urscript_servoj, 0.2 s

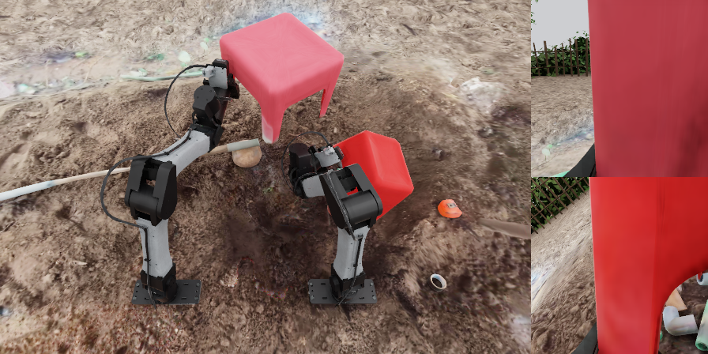R joints 20 109 49 42 65 50, 447 -262 530, 69 -71 -14, -65 -53 -54, 14. L joints -19 116 90 41 -7 2, 585 79 765, 94 -21 27, -21 -98 -1, 15. Camera -170 -36 1296, 55 0 -84, 0 -100 0
servoj([0.3539, 1.9057, 0.8590, 0.7285, 1.1270, 0.8704]) # right
rq_move(218) # right
servoj([-0.3365, 2.0190, 1.5769, 0.7211, -0.1150, 0.0379]) # left
rq_move(215) # left

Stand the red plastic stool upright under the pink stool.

servoj([0.4124, 2.0005, 0.8045, 0.8748, 1.2289, 0.6946]) # right
rq_move(255) # right
rq_move(255) # left
